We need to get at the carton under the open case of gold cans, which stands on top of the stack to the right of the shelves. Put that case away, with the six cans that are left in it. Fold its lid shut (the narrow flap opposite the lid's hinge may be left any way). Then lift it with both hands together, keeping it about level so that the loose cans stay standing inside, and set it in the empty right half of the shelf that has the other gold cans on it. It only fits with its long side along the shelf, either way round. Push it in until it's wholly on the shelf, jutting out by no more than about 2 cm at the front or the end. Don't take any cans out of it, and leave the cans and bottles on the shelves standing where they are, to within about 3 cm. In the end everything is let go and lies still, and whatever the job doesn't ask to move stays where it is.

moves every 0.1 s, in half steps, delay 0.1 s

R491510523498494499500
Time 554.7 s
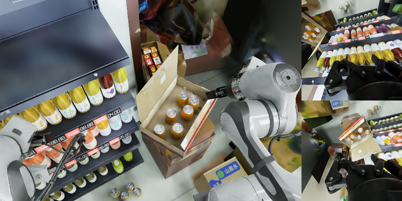C561 R565687362485589543404497471088e595641217 L407685316487587547404500473089e464642177

R481518545495488497500
R472528569494482494500
R467532589492478493500
R477522577493482496500
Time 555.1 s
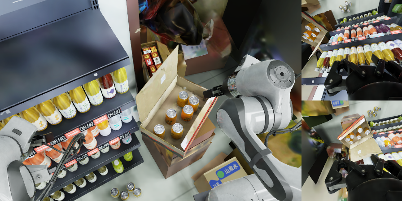C561 R562691367484590541406499466088e595636223 L407685316487587547404500473089e464642177

R475522583493482496500
R475520587493480496500
R471520590494478494500
R469524598494476494500
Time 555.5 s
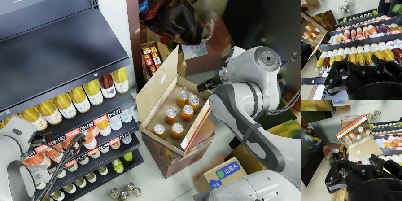C561 R558695377483592536409500458088e594626237 L407685316487587547404500473089e464642177

R466528603491476495500
R464530606491474495500
R472522585495480497500
R471522587495480497500
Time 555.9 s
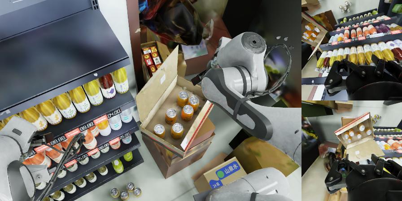C561 R554700388483594530414501449088e592619254 L407685316487587547404500473089e464642177

R470522589495480497500
R465524597495478497500
R473518584497482498500
R471522587495482497500
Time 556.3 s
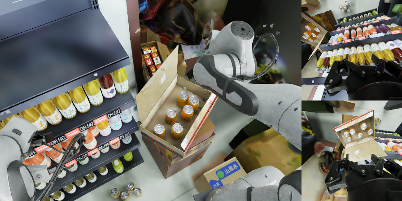C561 R550704398482595526419501441088e587616268 L407685316487587547404500473089e464642177

R469524590495480497500
R465526597493476496500
R473520579495482497500
R472524581493480496500
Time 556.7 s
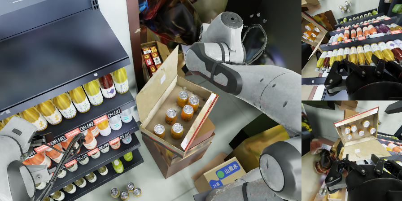C561 R546709409482596522425501434088e581615282 L407685316487587547404500473089e464642177

R471524583490480497500
R466526591490476497500
R472520576492482498500
R468524579493482496500
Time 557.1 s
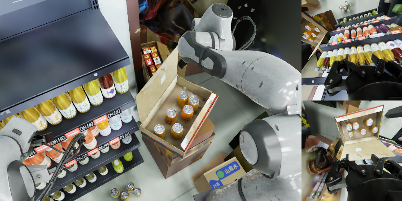C561 R542713419483597517431500428088e574617294 L407685316487587547404500473089e464642177

R465526581493480496500
R460526585491480495500
R454530589491480495500
R447534592491480495500
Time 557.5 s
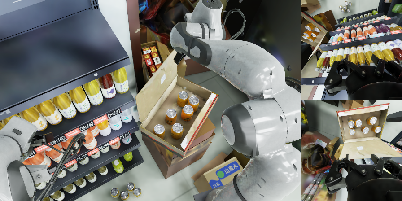C561 R537717429485598513437500422088e567622306 L407685316487587547404500473089e464642177

R448532583493482496500
R443532583492484498500
R444530576494486499500
R452524567496490500500
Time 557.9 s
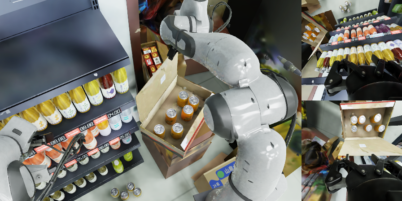C561 R530723439487599508443500418088e560629318 L407685316487587547404500473089e464642177

R457522558496492500500
R461516547495494501500
R465512540496496502500
R472508532
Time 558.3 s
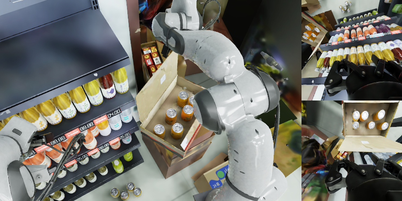C561 R524726445489599507445500416088e556636325 L407685316487587547404500473089e464642177

R475506527
R476504521
R478502518
R478502518
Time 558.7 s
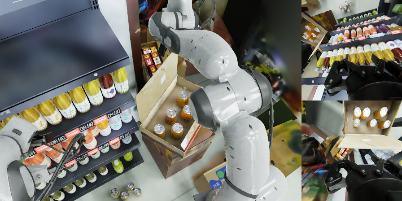C561 R521728448489599507446500416088e554639328 L407685316487587547404500473089e464642177

R479502516496502502500
R479504516
R483502513
R487500511
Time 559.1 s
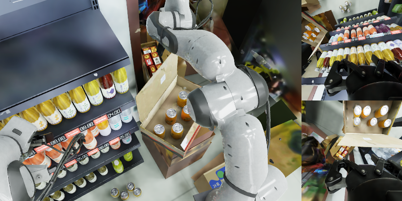C561 R519729449489599506447500415088e554641330 L407685316487587547404500473089e464642177

R492498507
R494496506
R495496504
R498498503
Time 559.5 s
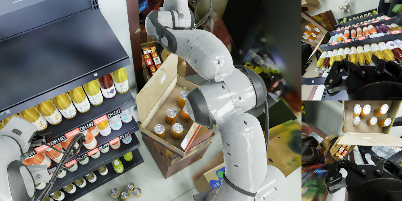C561 R519729450489599506446499416088e553642331 L407685316487587547404500473089e464642177

hold
hold
hold
hold
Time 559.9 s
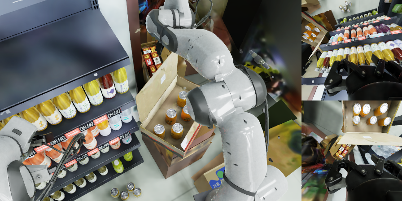C561 R518729450488599505446498416088e553643332 L407685316487587547404500473089e464642177

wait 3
R501522498
R502544497
R508572493499498497500
R515592490
R514574492
R533558480
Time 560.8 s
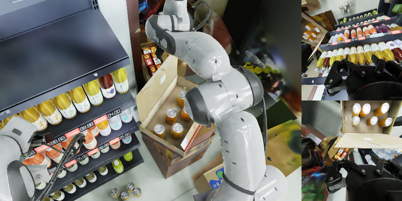C561 R519740449490599503445497417088e553645333 L407685316487587547404500473089e464642177

R548540468503496499500
R568522454
R582508441501496498500
R587498433
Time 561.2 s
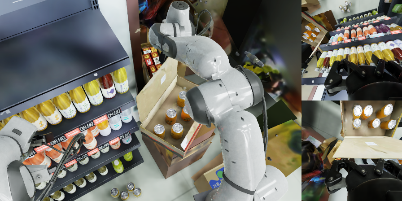C561 R526746447490600502444497417089e554644332 L407685316487587547404500473089e464642177

R593502427502494497500
R595508423503494495500
R597512420501494494500
R576508433503492495500
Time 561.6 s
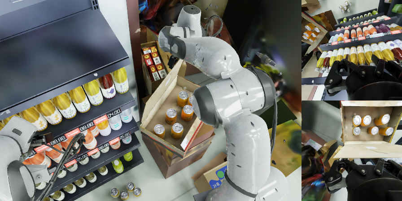C561 R537747440491600501443495418089e558638329 L407685316487587547404500473089e464642177

R575514435504492493500
R577522434502492492500
R586530432503492490500
R572524442502492492500
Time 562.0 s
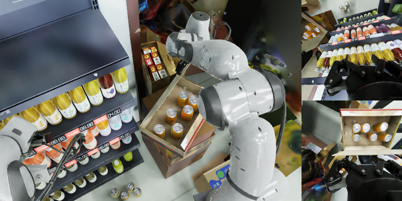C561 R546751433492600500443495418089e561635326 L407685316487587547404500473089e464642177

R570530443502492492500
R569538445502492492500
R572548442502492492500
R561538450504490493500
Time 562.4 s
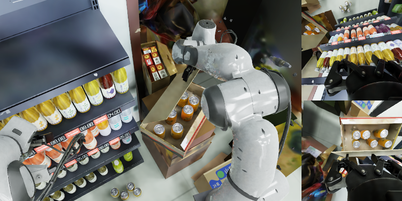C561 R555758427494600498443495418089e563634325 L407685316487587547404500473089e464642177

R559544453504490493500
R558552455504492493500
R555558456502492492500
R554570458502492492500
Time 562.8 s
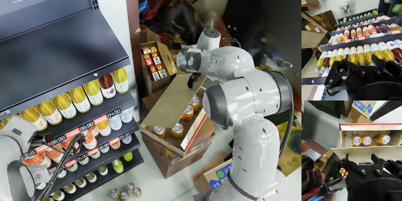C561 R562766422496600497443495418089e564634326 L407685316487587547404500473089e464642177

R551580463502492492500
R538564474502492492500
R532570477501492494500
R527574481503492495500
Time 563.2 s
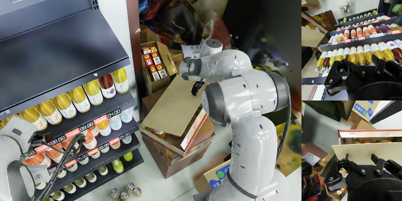C561 R567776418499600496443496418089e564637329 L407685316487587547404500473089e464642177

R523582483503492495500
R521588484503492495500
R516582488502492497500
R510576494502492497500
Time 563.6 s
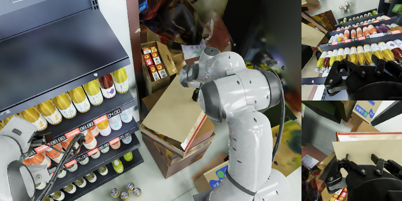C561 R570789415502600495444497417089e563642334 L407685316487587547404500473089e464642177

R502558504504494498500
R496544511504494498500
R483522522504494500500
R473504531504494500500
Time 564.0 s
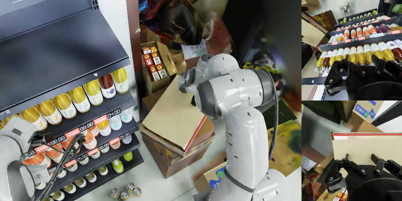C561 R569797415503600494445496417089e561647338 L407685316487587547404500473089e464642177

R455482541504496498500
R443470548
R451472537
R448478539500498493500
